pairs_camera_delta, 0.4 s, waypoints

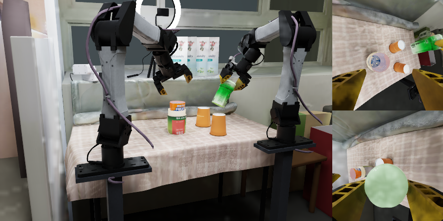R 285 -118 1247, -54 74 40, 84 40 38, 66. L 41 -100 1122, 34 61 72, 88 -47 -2, 93. Camera 353, 0 -98 -22

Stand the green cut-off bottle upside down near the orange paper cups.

R: position x=+15 y=+30 z=+2 rotation rx=+8.1 ry=+4.2 rz=-20.2 grip=-3 | L: position x=-4 y=+1 z=+11 rotation rx=-0.1 ry=-5.5 rz=+22.6 grip=+1
